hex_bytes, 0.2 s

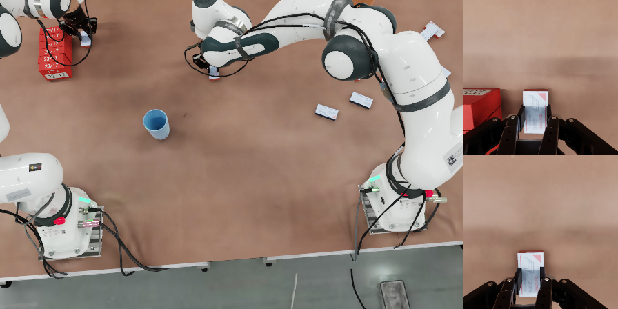R -80 1164 756, 0 100 0, 99 0 12, 30. L -574 1161 901, -3 100 -2, 99 3 13, 35. Camera 1184, -1 94 34, 100 1 0

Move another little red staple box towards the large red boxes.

7FE8047FD800800800FFE8008008007FC8037F8FFF
